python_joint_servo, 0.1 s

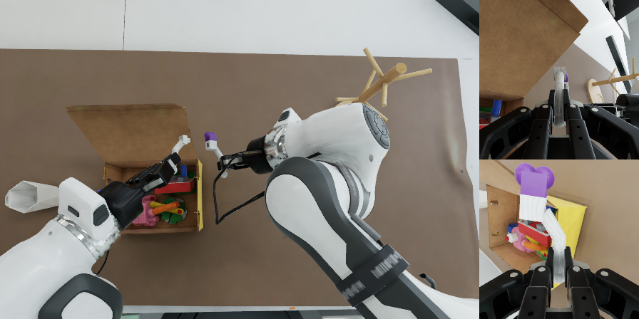R joints 14 15 15 -106 42 129 -8, 538 24 171, -6 64 -76, 20 -74 -64, 12. L joints -62 -18 23 -143 -48 184 -4, 537 128 248, 65 -49 -57, 7 -72 69, 13. Camera 462 0 751, 15 -2 -99, 1 -100 2
right.servo_j([0.239, 0.255, 0.270, -1.844, 0.740, 2.248, -0.148])
right.gripper.move(0.012)
left.servo_j([-1.077, -0.310, 0.398, -2.501, -0.833, 3.217, -0.067])
left.gripper.move(0.013)

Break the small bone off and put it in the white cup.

right.servo_j([0.238, 0.238, 0.269, -1.867, 0.746, 2.265, -0.156])
right.gripper.move(0.000)
left.servo_j([-1.068, -0.353, 0.386, -2.525, -0.829, 3.208, -0.064])
left.gripper.move(0.000)
